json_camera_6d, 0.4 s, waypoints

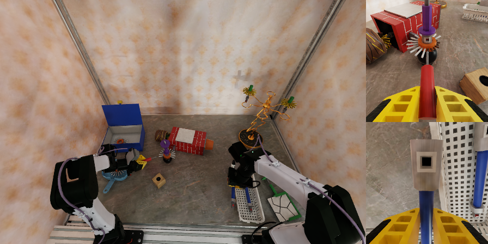R 236 292 730, -11 70 71, 96 25 -10, 14. L -205 206 827, 86 -1 52, 39 66 -64, 15. Camera 823, -1 -69 -72
{"right": {"position": [0.236, 0.292, 0.730], "rotation": [0.250, -0.672, 0.697, 0.963, 0.251, -0.103], "gripper": 0.014}, "left": {"position": [-0.205, 0.206, 0.827], "rotation": [0.333, -0.750, -0.571, 0.394, 0.661, -0.639], "gripper": 0.015}}

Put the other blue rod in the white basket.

{"right": {"position": [0.300, 0.276, 0.751], "rotation": [0.074, -0.721, 0.689, 0.973, 0.205, 0.110], "gripper": 0.000}, "left": {"position": [-0.205, 0.206, 0.827], "rotation": [0.333, -0.750, -0.571, 0.394, 0.661, -0.639], "gripper": 0.000}}
